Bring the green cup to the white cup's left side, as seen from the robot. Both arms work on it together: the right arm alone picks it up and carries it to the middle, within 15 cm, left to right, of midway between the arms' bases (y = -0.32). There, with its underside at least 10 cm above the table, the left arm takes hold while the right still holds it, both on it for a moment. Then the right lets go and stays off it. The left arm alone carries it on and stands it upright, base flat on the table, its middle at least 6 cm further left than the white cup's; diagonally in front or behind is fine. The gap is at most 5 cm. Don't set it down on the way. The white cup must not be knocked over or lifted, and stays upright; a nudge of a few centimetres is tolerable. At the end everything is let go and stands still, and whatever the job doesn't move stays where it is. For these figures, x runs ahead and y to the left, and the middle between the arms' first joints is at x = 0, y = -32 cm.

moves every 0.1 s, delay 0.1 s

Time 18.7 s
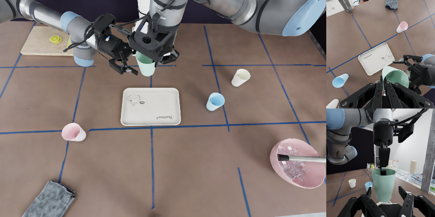C565 R491607340587518454453500412087 L501601336487599509412484545007

R448489529 L562506492500501500494
R442488531 L571510498500502500494
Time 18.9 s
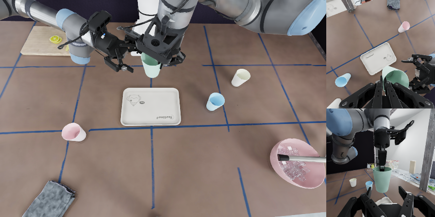C565 R487606342587518453453500412087 L506602335487599509412484545007

R446488529 L581515508500504500494
R452489526 L589519516499505500494
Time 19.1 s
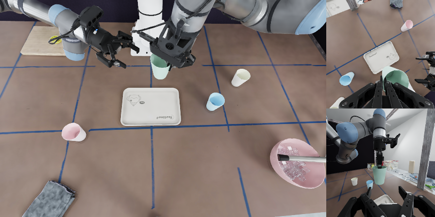C565 R478605347587518453453500412087 L517603334487599509413484546007

R467492519 L596522522499506500494
R479495512 L600523526499507500494
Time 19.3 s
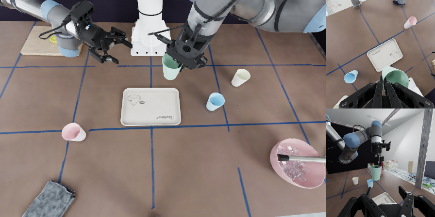C565 R472604350587518453453500412087 L528606336488599510414485548007

R489497507 L603524528499508500494
R495498504 L604524530499508500494
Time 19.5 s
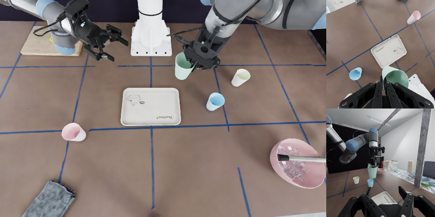C565 R471603351587518453453500412087 L537609339488599510415485550007

R498499502 L604524530499509501494
R499499502 L604525531499509501494
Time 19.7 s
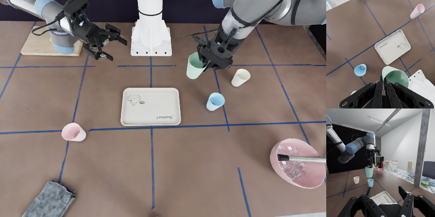C565 R470603351587518453453500412087 L553613343488599510417485554007

L604525531499509501494
L604525531499509500494
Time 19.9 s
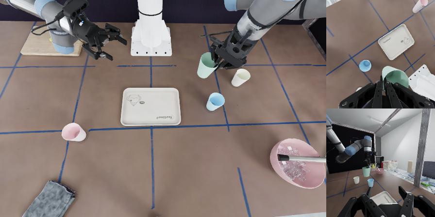C565 R470603351587518453453500412087 L562615346488599510419485556007

L604525531499509500494
L604525531499509500494
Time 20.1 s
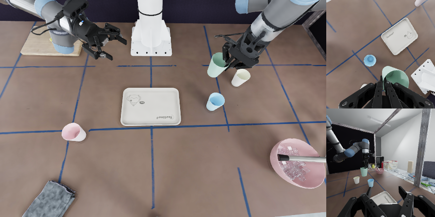C565 R469603352587517454453500412087 L575618350488599510421485559007

L604525531499509500494
L604525531499509500494
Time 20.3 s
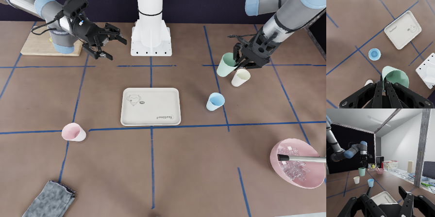C565 R469603352587517454453500412087 L588622353489599510423485562007

L604525531499509500494
L604525531499509500494
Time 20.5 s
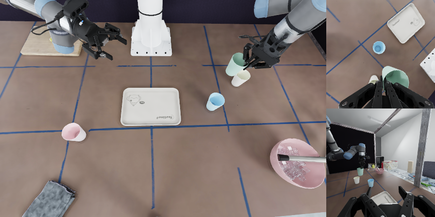C565 R469603352587517454453500412087 L600625357489599510426485565007

L605525531499508501494
L605526531499507500494
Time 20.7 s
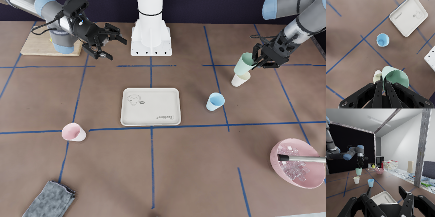C565 R470603352587517454453500412087 L613628360490599510428485568007

L600525529500506500494
L595524528500505500494
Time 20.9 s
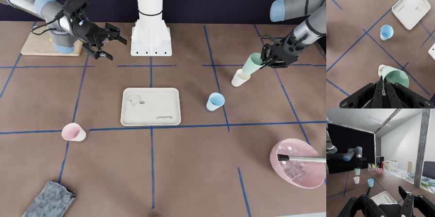C565 R470603352587517454453500412087 L628632365490599511431485571007

L580520524500504500494
L566516520
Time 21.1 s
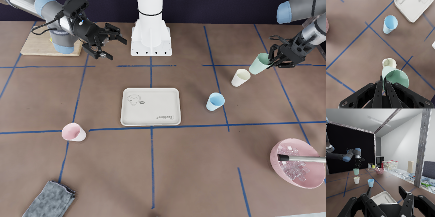C565 R470603352587517454453500412087 L637634367490599511432485572007

L545511514
L528506508
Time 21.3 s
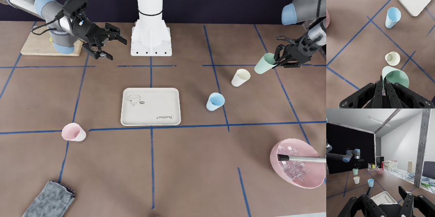C565 R470603352587517454453500412087 L647637370490599511433485573007

L515503504
L508501501
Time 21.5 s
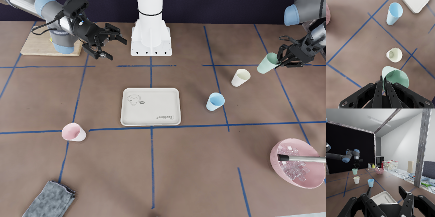C565 R470603352587517454453500412087 L650638371490599511433485573007

L504500500
hold
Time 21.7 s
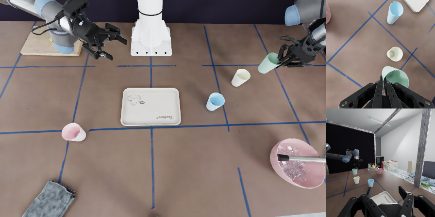C565 R470603352587517454453500412087 L650638372490599511433485573007

hold
hold
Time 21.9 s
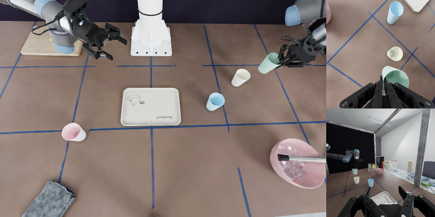C565 R470603352587517454453500412087 L651638371490599511433485573007

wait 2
L500509497
L501518494
L501534491
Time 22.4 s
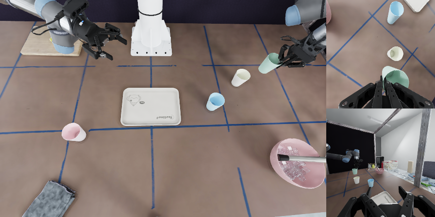C565 R470603352587517454453500412087 L651638371490599511433485573007

L501547490499500499494
L501556492
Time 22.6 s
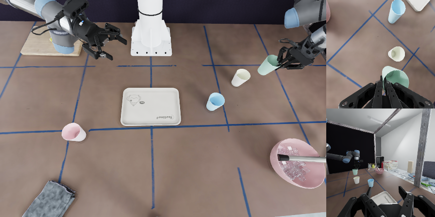C565 R470603352587517454453500412087 L652643370490599511433486573007

L500561494
L499556497
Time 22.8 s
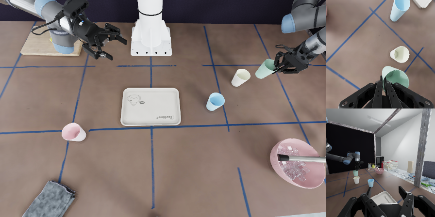C565 R470603352587517454453500412087 L652648369491599510433486573007

L499549499
L499538500
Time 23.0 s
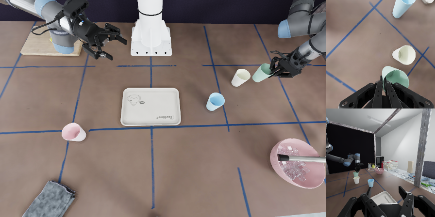C565 R470603352587517454453500412087 L652657369491599510433487573007

L499529500
L499519500
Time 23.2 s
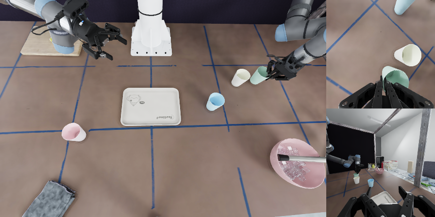C565 R470603352587517454453500412087 L652660369491599510433487573007

L499512500
L499507500
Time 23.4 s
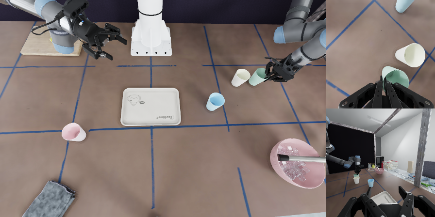C565 R470603352587517454453500412087 L652663369491599510433487573007

L498504500
L498502500
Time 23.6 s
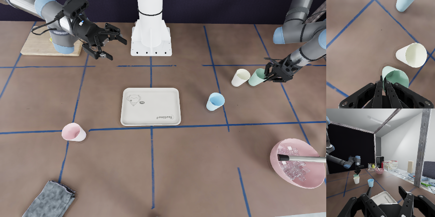C565 R470603352587517454453500412087 L652664369491599510433487573007

L498501500
hold
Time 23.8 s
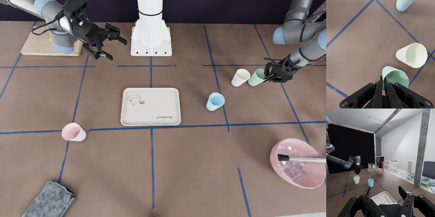C565 R470603352587517454453500412087 L652664369491599510433487573007

hold
hold
L500500500500500500540
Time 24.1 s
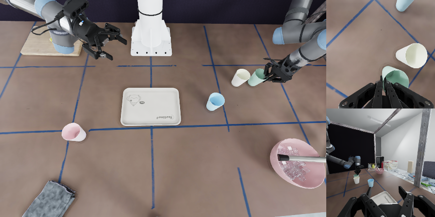C565 R470603352587517454453500412087 L651664369491599510433487573007

L500500500500500500540
L500499499500500500540
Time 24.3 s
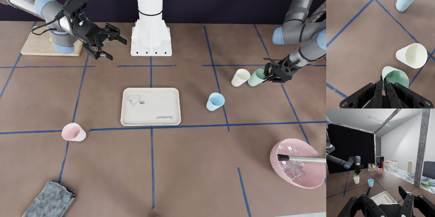C565 R470603352587517454453500412087 L651664369491599510433487573007

L501498499500500500540
L501489499500500500540
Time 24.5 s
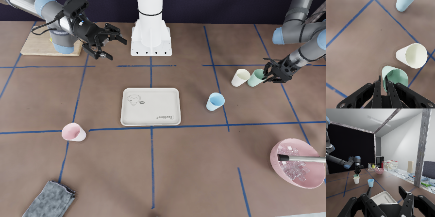C565 R470603352587517454453500412087 L651664369491599510433487573024

L502481498500500500540
L503466496500500500540
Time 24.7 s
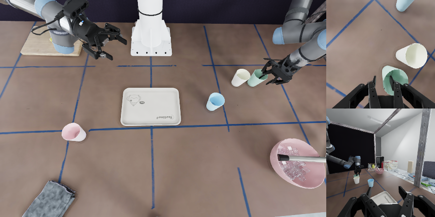C565 R470603352587517454453500412087 L651663368491599510433487573047

L505454496500500500540
L506445495500500500537
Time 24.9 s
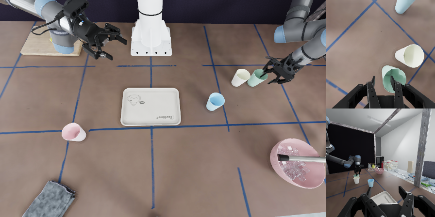C565 R470603352587517454453500412087 L652659368491599510433487573065

L506439495500500500524
L506444495500500500509
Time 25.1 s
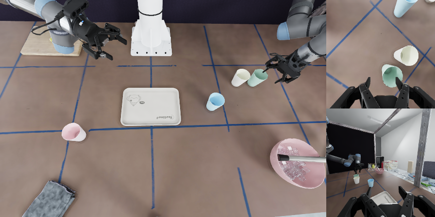C565 R470603352587517454453500412087 L652654367491599510433487573083

L505450496
L504464498
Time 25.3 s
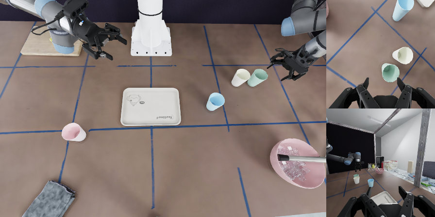C565 R470603352587517454453500412087 L653645366491599510433487573088

L503477499
L501487500
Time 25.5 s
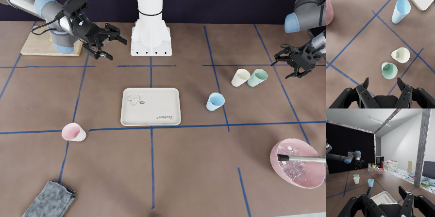C565 R470603352587517454453500412087 L653642366491599510433487573088

L501493500
L500497500
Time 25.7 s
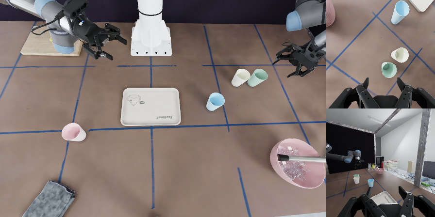C565 R470603352587517454453500412087 L654640366491599510433487573088

hold
hold
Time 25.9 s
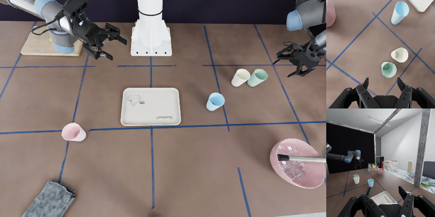C565 R470603352587517454453500412087 L654640366491599510433487573088

hold
hold
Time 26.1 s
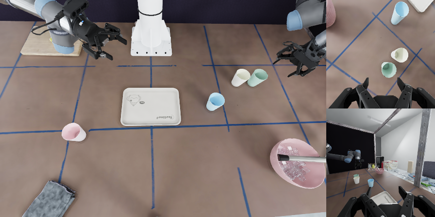C565 R470603352587517454453500412087 L654639366491599510433487573088

hold
hold
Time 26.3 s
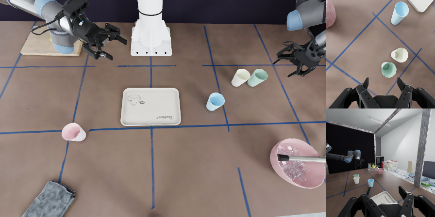C565 R470603352587517454453500412087 L654639366491599510433487573088

hold
hold
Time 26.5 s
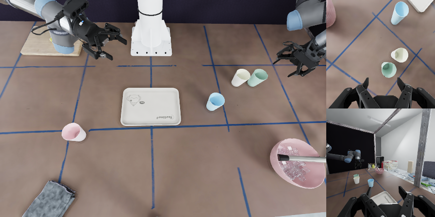C565 R470603352587517454453500412087 L654639366491599510433487573088

hold
hold
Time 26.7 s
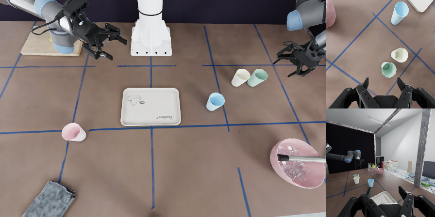C565 R470603352587517454453500412087 L654639366491599510433487573088

hold
hold
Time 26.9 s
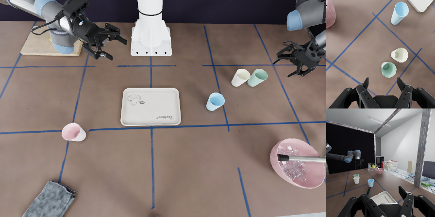C565 R470603352587517454453500412087 L653639366491599510433487573088

hold
hold
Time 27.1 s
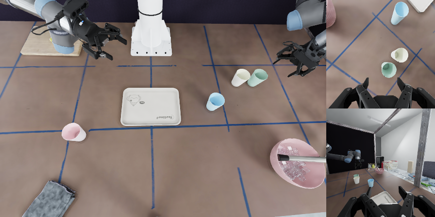C565 R470603352587517454453500412087 L654639366491599510433487573088

done
